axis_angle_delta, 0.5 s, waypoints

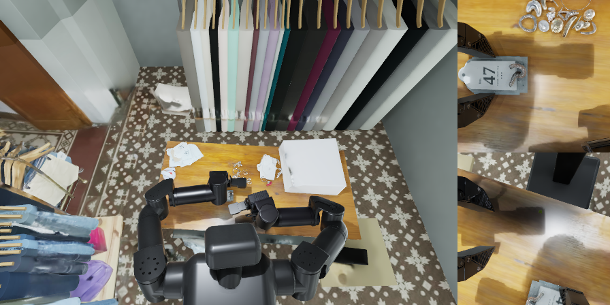R 295 -130 57, 0 -1 -100, 97 26 0, 55. L 405 30 17, -1 0 -100, -100 1 1, 58. Camera 11 6 1285, 46 -1 -89, -2 -100 1

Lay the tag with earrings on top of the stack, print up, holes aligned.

right position: 0.0 0.0 0.0; rotation: 0.01 -0.72 -0.70 0.1; gripper: 5.6
left position: -0.1 0.0 2.6; gripper: 5.9
